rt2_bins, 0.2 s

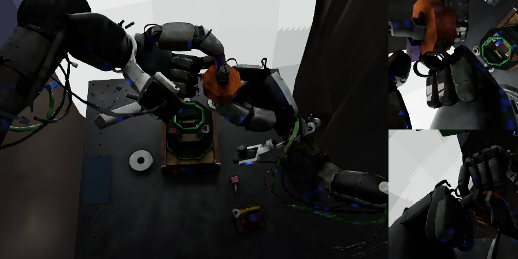R 483 -41 240, -6 60 80, -99 3 -10, 24, tips 40 95 66, 43 44 72, 23 74 2, 36 73 -13, 47 71 -29. L 521 -36 293, 32 -95 7, 10 -4 -99, 9, tips 34 -88 74, 32 -50 76, 25 -73 17, 41 -70 5, 56 -67 -8. Camera 160 47 690, 50 -6 -86, -13 -99 0

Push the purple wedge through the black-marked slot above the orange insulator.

0 127 129 128 128 128 128 255 128 128 128 128 128 128 128 128 128 128 128 128 128 128 128 126 128 128 128 128 128 255 128 128 128 128 128 128 128 128 128 128 128 128 128 128 128
